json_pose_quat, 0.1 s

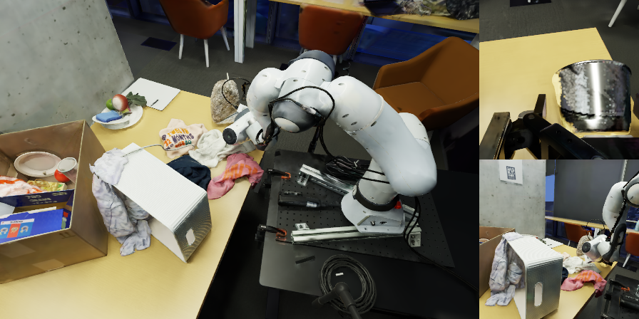R 444 -405 33, -26 -79 -56, -95 31 -1, 89. Camera 344 528 980, 13 -59 -79, -98 -22 0
{"arm": {"position": [0.444, -0.405, 0.033], "rotation": [0.379, 0.515, -0.716, 0.278], "gripper": 0.089}}

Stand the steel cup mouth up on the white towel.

{"arm": {"position": [0.441, -0.404, 0.034], "rotation": [0.380, 0.516, -0.716, 0.276]}}
